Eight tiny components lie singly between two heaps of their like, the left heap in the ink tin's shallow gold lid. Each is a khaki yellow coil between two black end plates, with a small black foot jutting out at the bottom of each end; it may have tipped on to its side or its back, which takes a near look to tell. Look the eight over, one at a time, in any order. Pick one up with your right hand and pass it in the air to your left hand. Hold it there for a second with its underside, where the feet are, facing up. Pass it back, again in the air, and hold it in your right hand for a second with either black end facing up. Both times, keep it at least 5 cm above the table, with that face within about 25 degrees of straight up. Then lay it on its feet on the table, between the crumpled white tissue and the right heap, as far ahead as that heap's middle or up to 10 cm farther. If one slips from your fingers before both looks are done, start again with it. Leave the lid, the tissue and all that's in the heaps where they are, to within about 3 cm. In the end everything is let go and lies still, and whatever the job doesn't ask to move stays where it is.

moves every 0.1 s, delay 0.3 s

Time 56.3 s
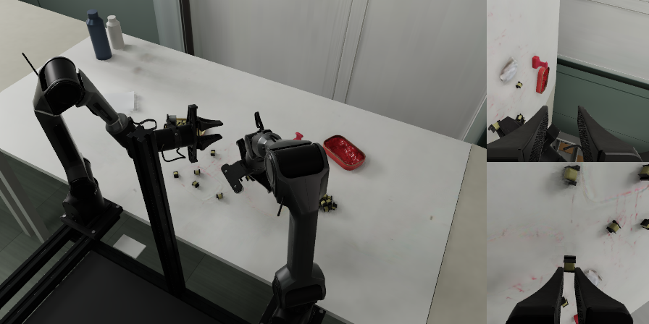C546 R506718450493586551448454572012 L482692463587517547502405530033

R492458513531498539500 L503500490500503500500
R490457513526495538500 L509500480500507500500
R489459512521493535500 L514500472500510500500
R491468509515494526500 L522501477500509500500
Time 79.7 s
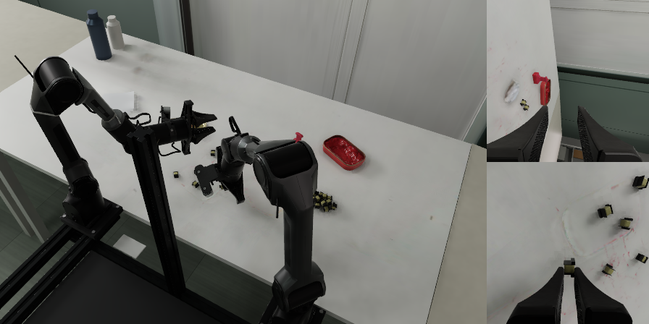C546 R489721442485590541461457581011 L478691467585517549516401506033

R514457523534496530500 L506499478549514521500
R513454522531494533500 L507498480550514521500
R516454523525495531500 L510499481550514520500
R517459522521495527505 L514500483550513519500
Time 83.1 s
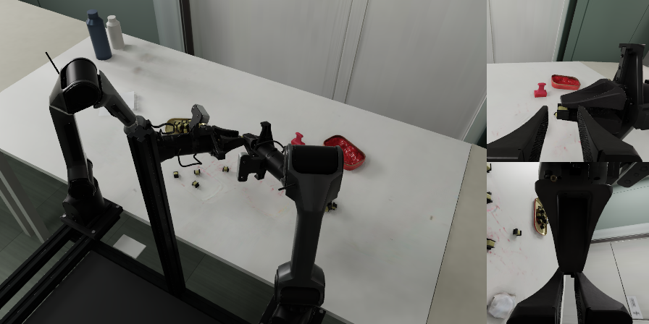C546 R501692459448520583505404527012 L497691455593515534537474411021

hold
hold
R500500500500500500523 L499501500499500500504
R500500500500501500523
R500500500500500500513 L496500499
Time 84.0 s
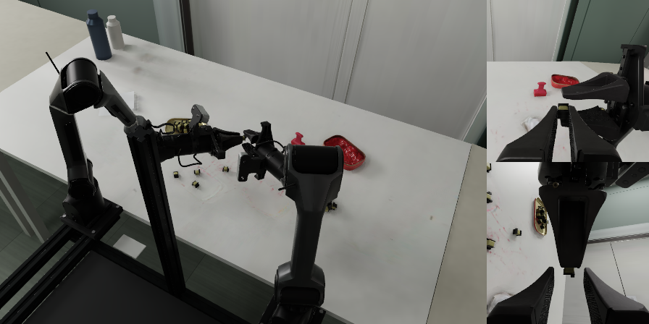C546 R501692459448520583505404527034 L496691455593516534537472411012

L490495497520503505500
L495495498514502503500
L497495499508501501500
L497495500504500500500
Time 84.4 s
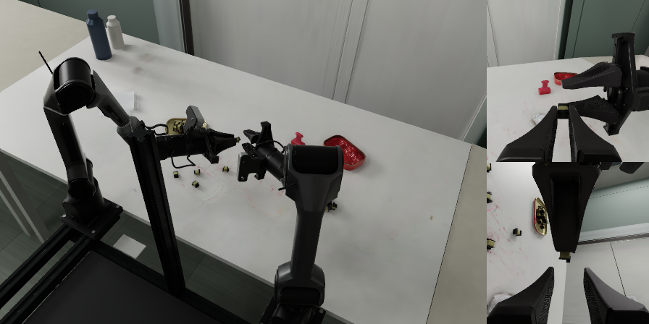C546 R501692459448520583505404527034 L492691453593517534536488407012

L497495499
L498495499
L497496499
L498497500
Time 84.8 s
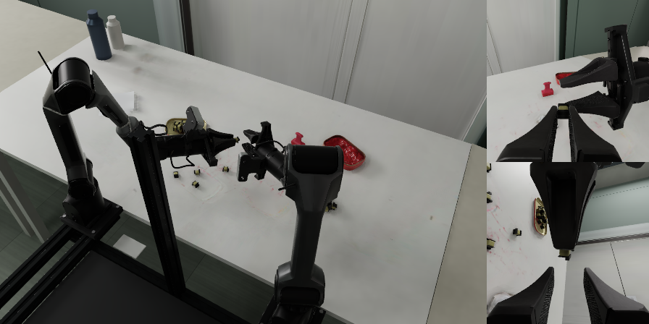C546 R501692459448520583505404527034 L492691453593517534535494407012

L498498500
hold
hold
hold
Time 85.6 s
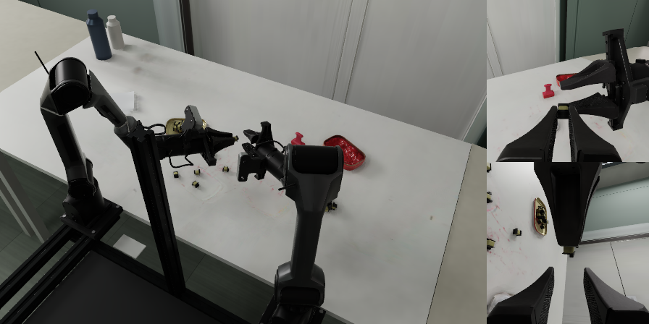C546 R501692459448520583505404527034 L491690453593516534535495407012

hold
hold
hold
hold
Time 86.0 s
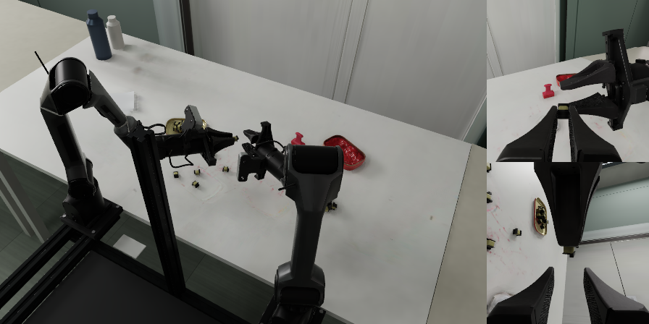C546 R501692459448520583505404527034 L491690453593516534535495407012

hold
L500500500495499498500
L500500500490498496500
L500500500476496491500
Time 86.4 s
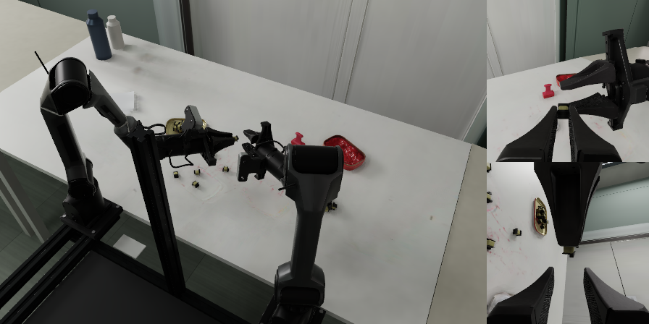C546 R501692459448520583505404527034 L491690453593516534535495407012

L500501500465494487500
L501501500453491483500
L501501501447490481500
L501501501444489480500
L502502502444489479500
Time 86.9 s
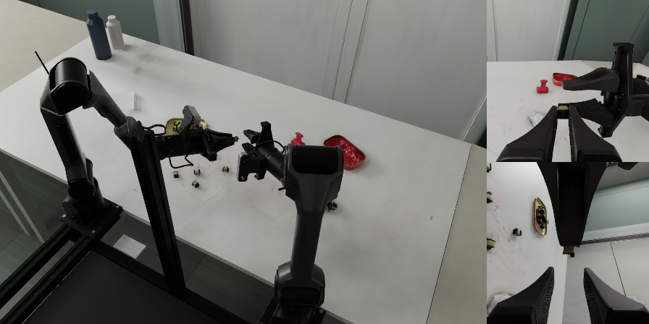C546 R501692459448520583505404527034 L491690453592516535538461416012

L504502502444489479500
L505502502444489479500
L508503503444489479500
L510505504445489479500
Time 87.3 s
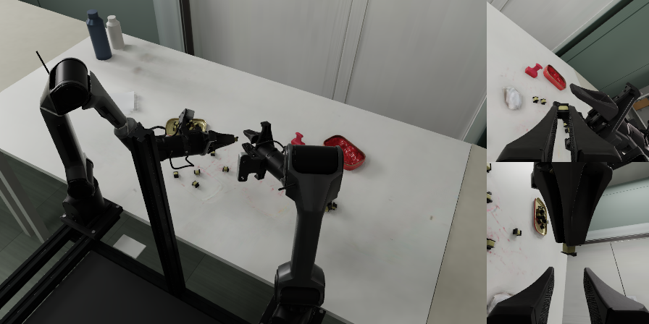C546 R501692459448520583505404527034 L491691454591516538531412463012

L512506505462492486500
L513507505479495493500
L511505504492498498500
L508505503497499500500
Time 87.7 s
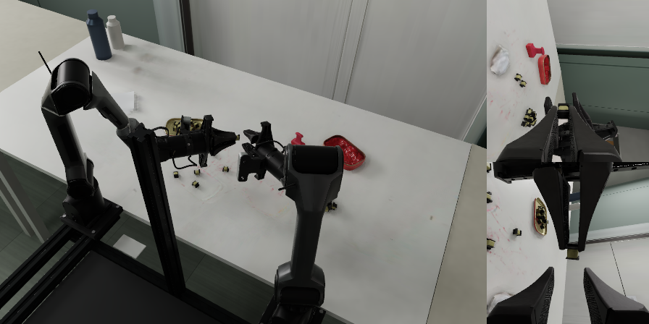C546 R501692459448520583505404527034 L492692455590516541508403521012

L505505502
L504505501
L504504501
L504504501
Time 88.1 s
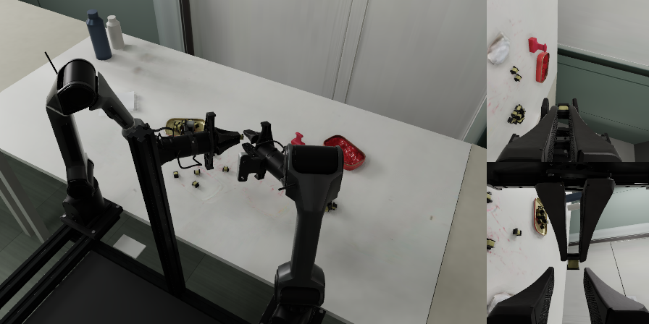C546 R501692459448520583505404527034 L494692456589516542504404527012

L503504501
L502504501
L501503500
hold
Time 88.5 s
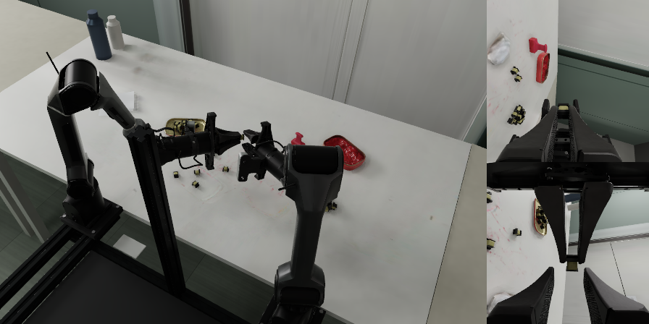C546 R501692459448520583505404527034 L495693456589516542505404527012

hold
hold
R500500500500500500474
R500500500500500500474
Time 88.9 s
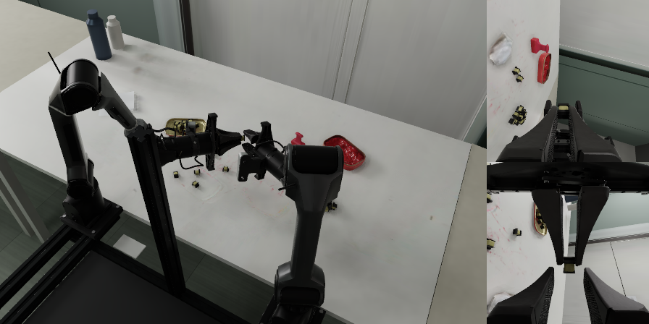C546 R501692459448520583505404527034 L495693456589517542505404528012

R500500500500500500488
hold
hold
hold
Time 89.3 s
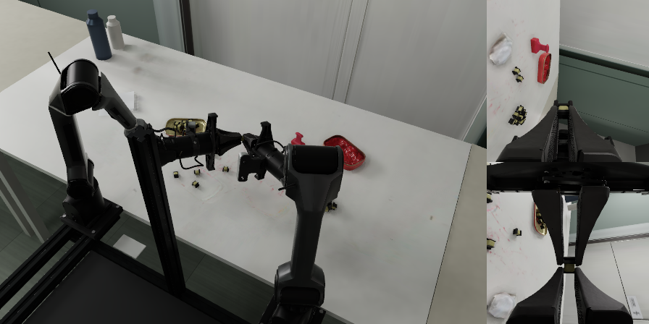C546 R501692459448520583505404527012 L495693456589517542505404528012

R500500500500500500504 L500500500500500501522
L500500500500500501522
L494499499500500500513
L489496498
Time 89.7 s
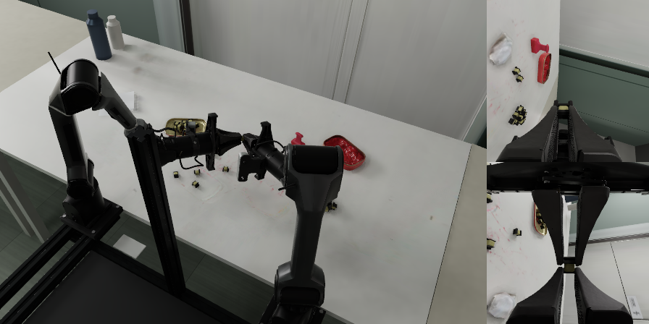C546 R501692459448520583505404527012 L495693456589517542505404528021

L472494504501497500500
L459492511501494500500
R500498500498501505500 L449492530501487499500
R501496500496502509500 L446493545501482499500
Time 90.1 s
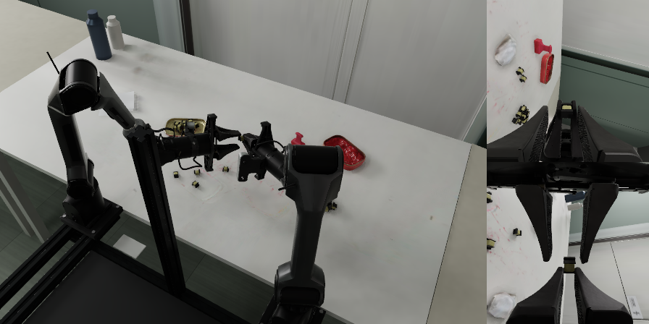C546 R501692459448520583505404527012 L492694456589519542507404528033

R501494500490505522500 L448494557501478499500
R501491500486507532500 L452494562502476499500
R502490500480508543500 L460496558501479499500
R501490499477508549500 L466497552501481500500
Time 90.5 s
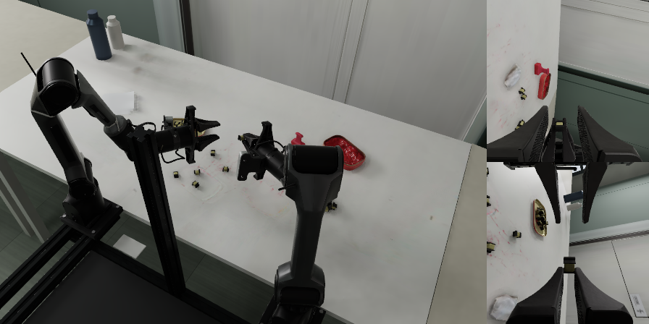C546 R501692460448520583514406531012 L475692468579518558501404529033

R501491498475508553500 L477498538501487499500
R501491498474508554500 L486500526501491500500
R500491498476506551500 L493501513501496500500
R500491497479505547500 L497498507
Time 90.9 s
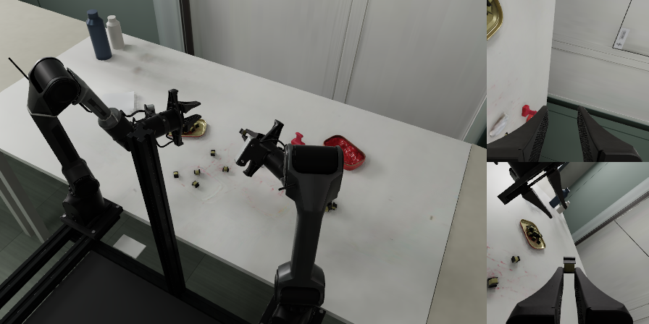C546 R503689461448514584559435547012 L463690485564517575494404527033

R500492497485503535500 L498497504
R499493497490502525500 L499497502
R499495497494501513500 L500497501
R499497497497501506500 L500497501
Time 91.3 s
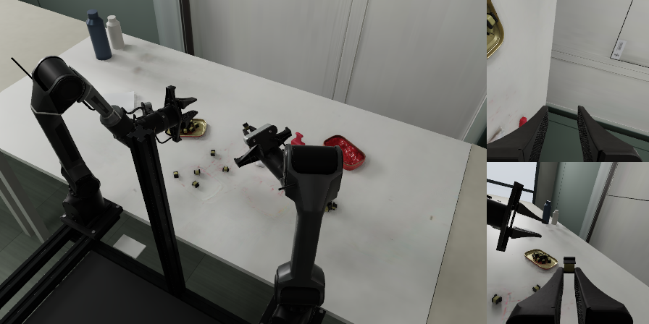C546 R504688461449509585584487552012 L461691488561518577494404527033

R499499497 L500497501
R499501497
R499501497
R499501497
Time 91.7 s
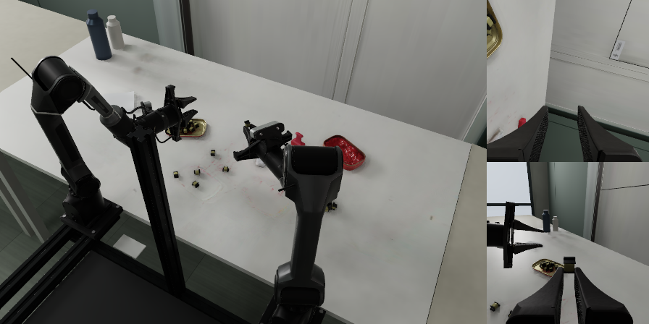C546 R504687461449507585586499552012 L461691488561517577493404526033

R500501497
hold
hold
hold
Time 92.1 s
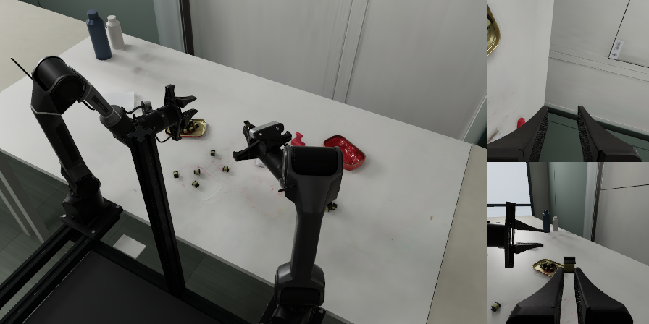C546 R503687460449507586586499551012 L461691488561516577493404526033

hold
hold
hold
hold
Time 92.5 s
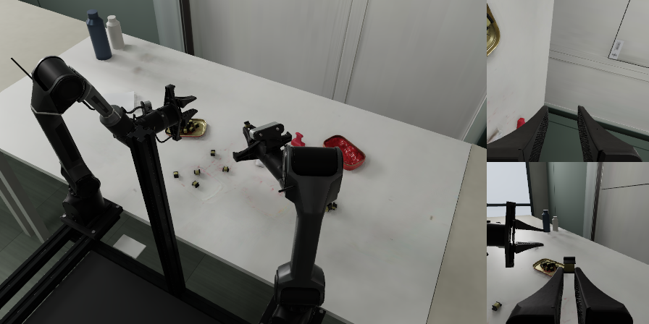C546 R504687460449507586586499551012 L461691488561516577493404526033

hold
hold
hold
hold
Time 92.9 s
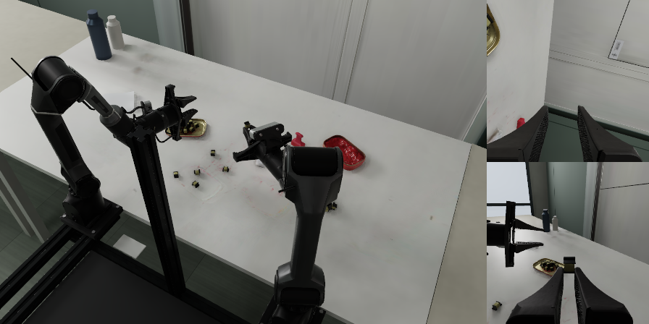C546 R504687460449507586586499551012 L461691488561516577493404526033

hold
hold
R507502501499503499500
R514504501497505499500
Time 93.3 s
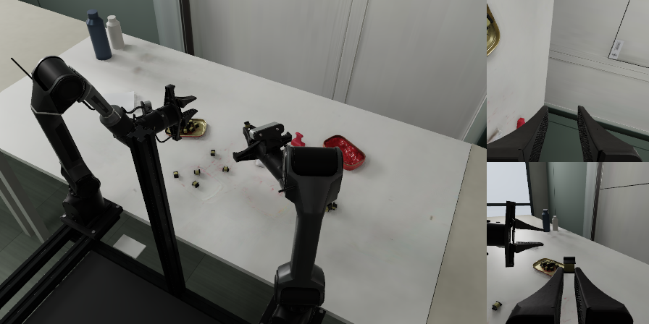C546 R504687460449507586586499551012 L461691488561516577493404526033

R531512501490513496500
R547519501483520494500
R559530501473526493500
R563537500467530494500
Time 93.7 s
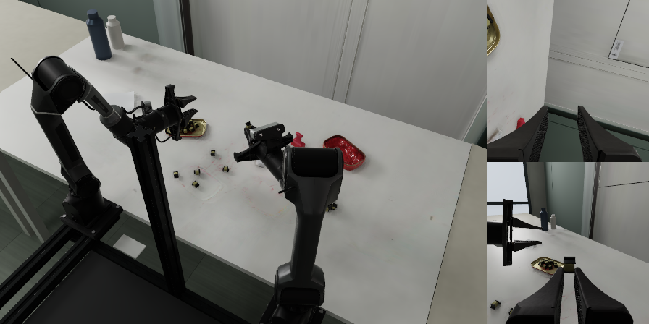C546 R507688460453511588588499547012 L461691488561516577493404526033

R560541499462531497500
R555539500460531500500
R546538499458530504500
R539538498457529507500
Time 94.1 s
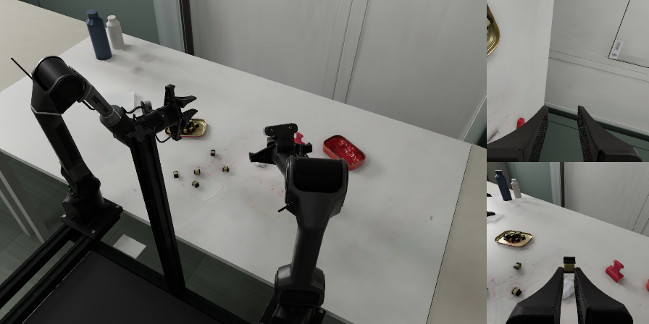C546 R527701459484546588598500518012 L461691488561516577493404526033

R531543496455528511500
R526545494454527513500
R520546493457524514500
R517547492460522514500
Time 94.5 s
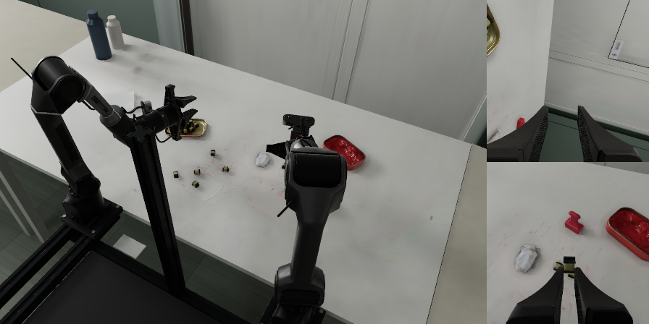C546 R541713457506581558598505482012 L461691488561516577493404526033

R511538493473515509500
R506529495484508505500
R504517498493503502500
R504509501498502501500
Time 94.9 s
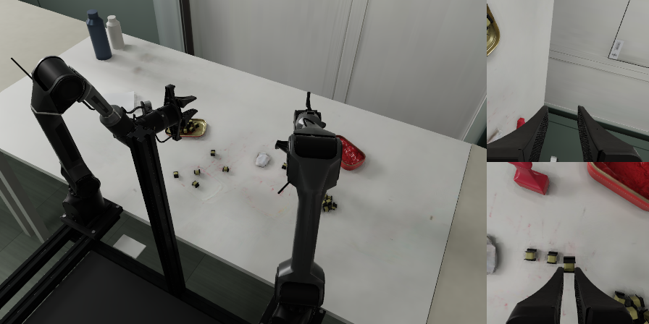C546 R546728454503599515590503457012 L461691488561516577493404526033

R504504502
R504502503
R504502503
R504502502
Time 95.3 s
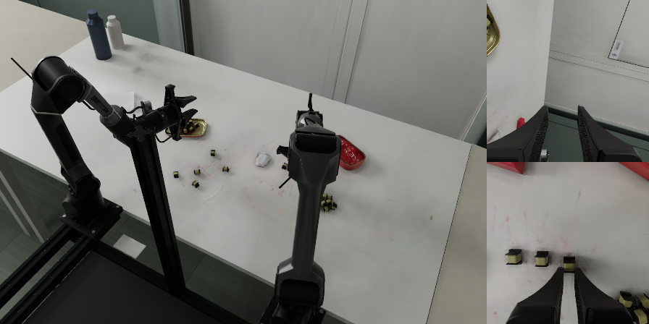C546 R546731453502600509589502455012 L461691488561516577493404526033

R503501502
R502500502
hold
hold
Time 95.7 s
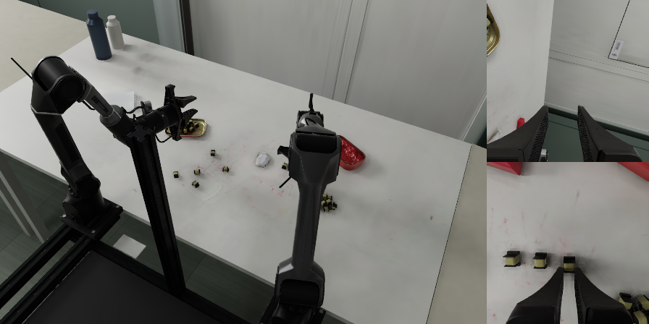C546 R546732453502600509589502455012 L461691488561516577493404526033

hold
hold
R500500499499500500516
R500500499499500500516
R498495498500499499510
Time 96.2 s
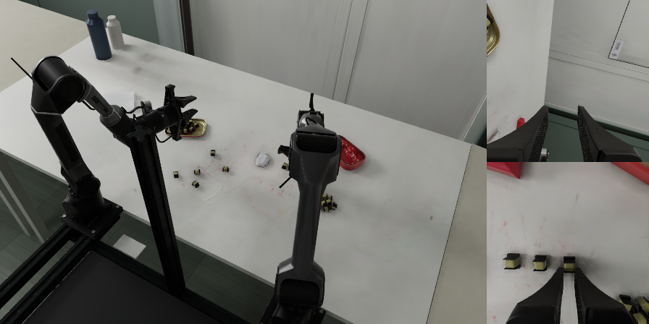C546 R547732454502600509589502455012 L461691488561516577493404526033

R496490496502499499500
R488484495501487499500
R481479495500475498500
R469480496499460497500
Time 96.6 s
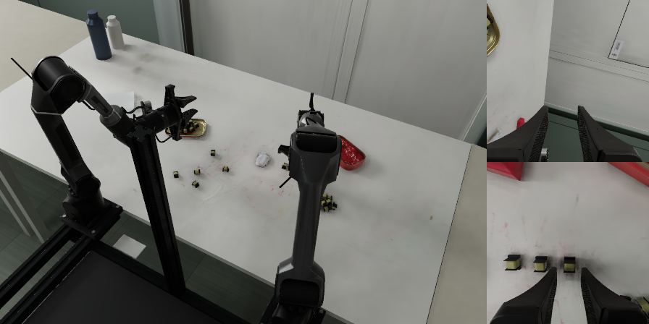C546 R547731454502599510589502454028 L461691488561516577493404526033

R461482498498451497500
R454485501498446497505
R452487504499445497505
R449488506500445497500
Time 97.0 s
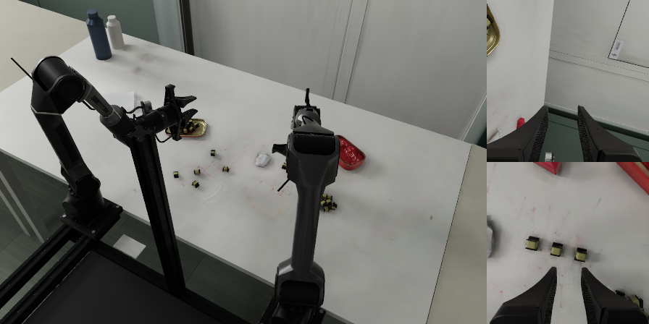C546 R540725454501599510599500487028 L461691488561516577493404526033

R447490507500445498500
R444495508500445498500
R442498508500445498500
R440501508501445498500
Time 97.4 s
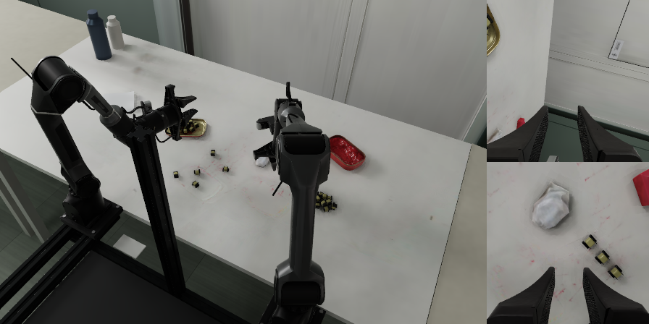C546 R525721458497599510588498547032 L461691488561516577493404526033

R439503508502446498500
R448506507502455499500
R457508505501464499500
R473507502500478499500
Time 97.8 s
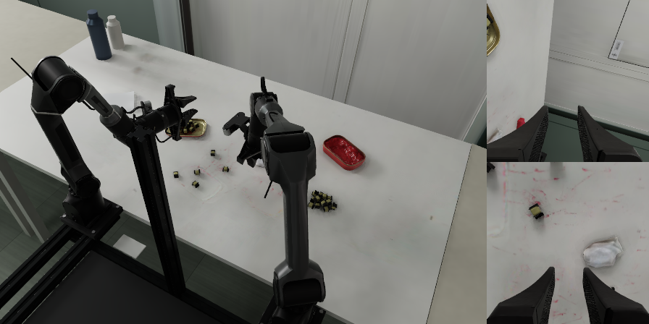C546 R505721462493599508546496589032 L461691488561516577493404526033

R485506500499489500500
R493503498499495500500
R496501498
R496500498
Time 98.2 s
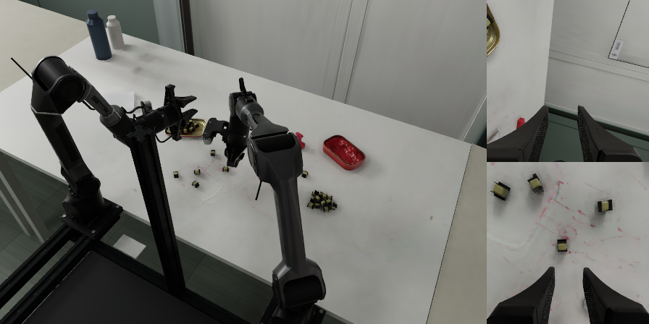C546 R494724464492599506517495598032 L461691488561516577493404526033

R497500498
R497500498
R497500498
R497500499
R498500499
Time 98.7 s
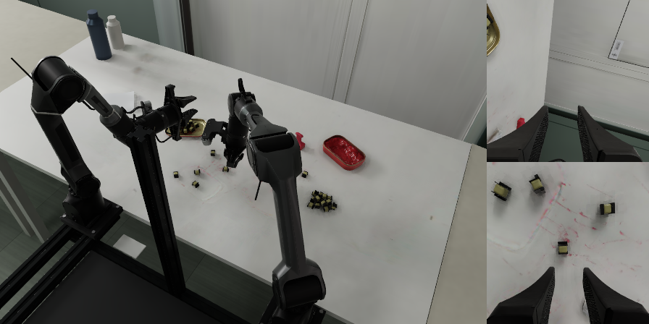C546 R494724464492599506516496599032 L461691488561516577493404526033

hold
hold
hold
hold
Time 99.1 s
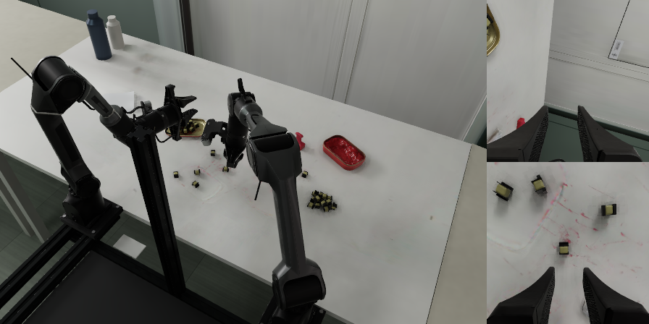C546 R493724464491599505515496599032 L461691488561516577493404526033

R498502500
R495503500499499500500
R493511500498497499500
R492518500497496499500
R495520499497497499500
R498519499497499499500
R499512501
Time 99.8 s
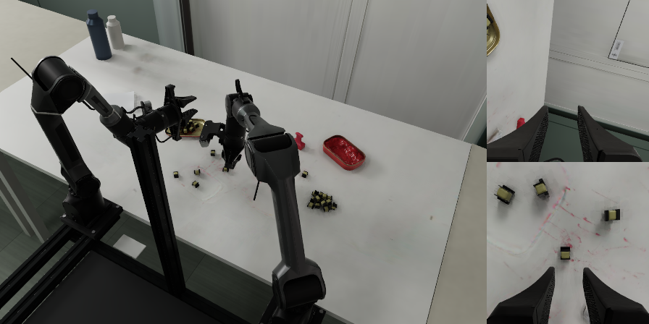C546 R491727464492600503513498599032 L461691488561516577493404526033

R500507502
R500503502
R500500503
hold
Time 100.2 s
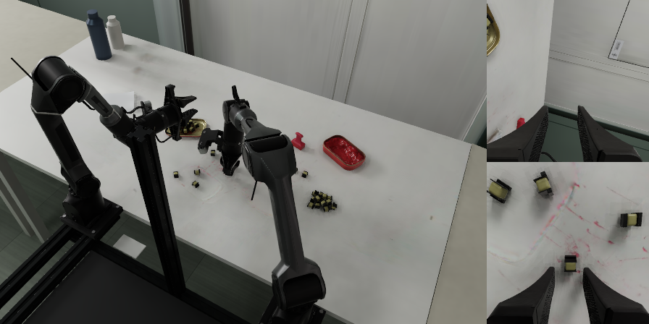C546 R491733463493600499511501599032 L461691488561516577493404526033

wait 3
R500500501500500500476
R500500501500500500476
R500500501500500500489
hold
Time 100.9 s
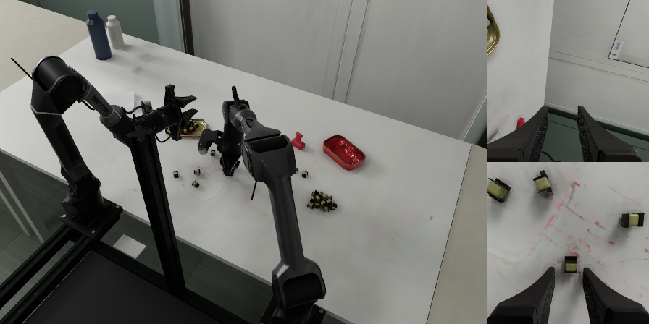C546 R491733463493600500511501599020 L461691488561516577493404526033

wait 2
R500494500502500500504
R501489500504500500500
R502481500514497498500
R504474500524495497500
R506470501535490496500
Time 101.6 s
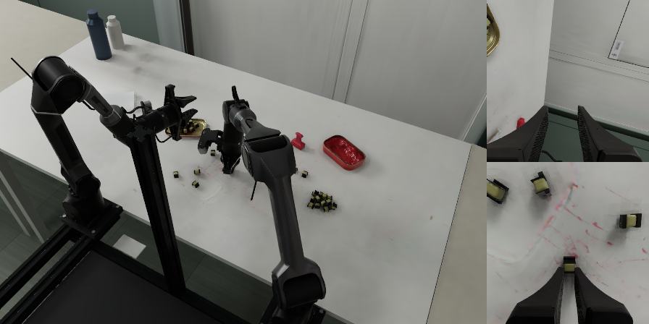C546 R490732464493600501511500599012 L461691488561516577493404526033

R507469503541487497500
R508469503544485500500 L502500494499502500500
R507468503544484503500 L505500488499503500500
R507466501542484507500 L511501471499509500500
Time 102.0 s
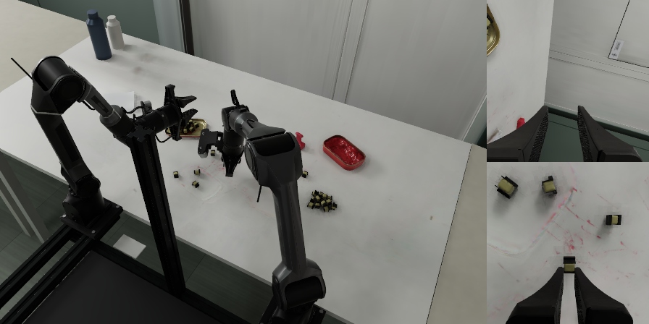C546 R492723463493595531502469595012 L461691488561516577493404526033

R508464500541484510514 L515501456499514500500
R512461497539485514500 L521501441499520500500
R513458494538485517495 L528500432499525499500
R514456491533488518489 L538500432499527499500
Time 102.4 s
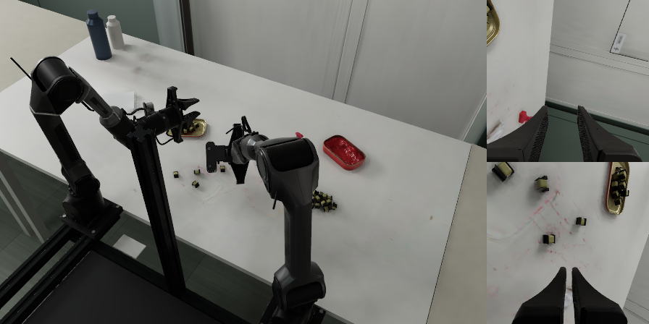C546 R494713463479570568490429570013 L465691482567517572495404527033

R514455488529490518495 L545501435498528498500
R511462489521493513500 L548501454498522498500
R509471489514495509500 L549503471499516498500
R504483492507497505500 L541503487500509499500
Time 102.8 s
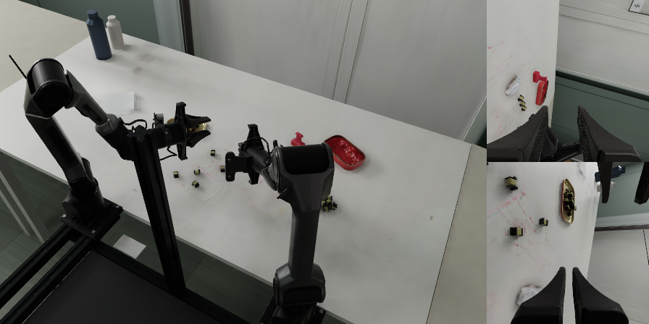C546 R500700462459535584499408538007 L477692462585518549503404529033

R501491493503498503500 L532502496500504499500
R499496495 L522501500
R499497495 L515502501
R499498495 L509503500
